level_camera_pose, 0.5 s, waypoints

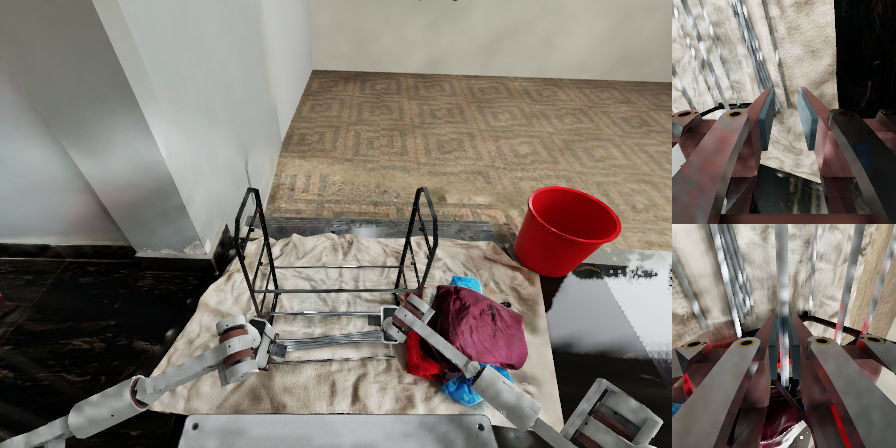R 148 877 481, 9 82 56, 2 -56 83, 8. L -159 794 333, 4 97 26, -19 26 -95, 21. Base. Camera 1051, 0 71 71, 100 0 0
R537719370509582556502444583008 L460699333504597526481526405021 B500500500

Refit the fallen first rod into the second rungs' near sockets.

R537719370509582556502444583000 L465718372505583556498556417022
